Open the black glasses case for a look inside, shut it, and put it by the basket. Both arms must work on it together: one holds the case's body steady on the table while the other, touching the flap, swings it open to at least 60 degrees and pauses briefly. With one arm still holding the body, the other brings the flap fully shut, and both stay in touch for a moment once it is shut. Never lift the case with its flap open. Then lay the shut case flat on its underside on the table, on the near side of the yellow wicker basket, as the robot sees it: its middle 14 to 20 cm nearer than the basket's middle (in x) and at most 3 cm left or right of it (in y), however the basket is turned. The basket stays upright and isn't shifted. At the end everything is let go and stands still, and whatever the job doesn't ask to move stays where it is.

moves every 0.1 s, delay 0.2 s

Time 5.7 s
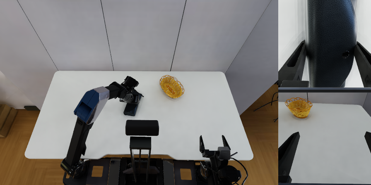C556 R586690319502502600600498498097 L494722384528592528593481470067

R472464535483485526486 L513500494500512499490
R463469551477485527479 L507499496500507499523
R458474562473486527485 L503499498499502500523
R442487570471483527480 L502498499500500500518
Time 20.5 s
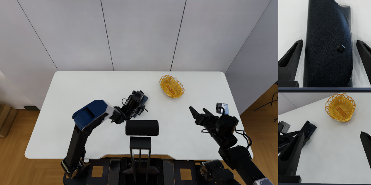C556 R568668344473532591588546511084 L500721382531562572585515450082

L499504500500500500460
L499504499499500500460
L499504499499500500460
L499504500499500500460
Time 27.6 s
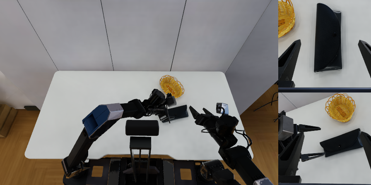C556 R568668344473532591588546511084 L544699358572563530526516405089

hold
hold
hold
hold
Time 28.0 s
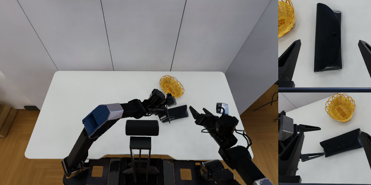C556 R568668344473532591588546511084 L544699358572563530526516405089

done
